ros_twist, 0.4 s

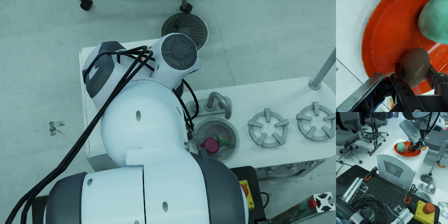R 562 -16 34, 27 20 -94, 42 85 31, 39. Camera 98 -22 1068, 34 -4 -94, -11 -99 0

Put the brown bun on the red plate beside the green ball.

twist: {linear: {x: 0.000, y: -0.001, z: 0.000}, angular: {x: 0.00, y: 0.00, z: 0.00}}
gripper: {position: 0.054}
